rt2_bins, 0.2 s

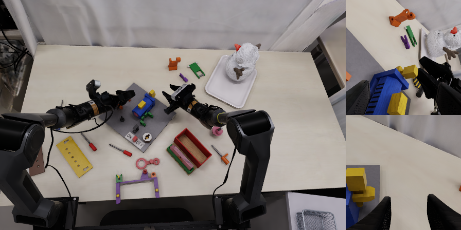R 459 -75 83, 70 63 -34, 70 -71 12, 37. L 406 92 121, 58 -73 -37, -18 -55 81, 69. Camera -3 0 859, 41 -11 -91, -2 -99 11

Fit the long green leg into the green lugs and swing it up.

0 145 115 126 115 128 115 160 128 128 128 128 128 128 79
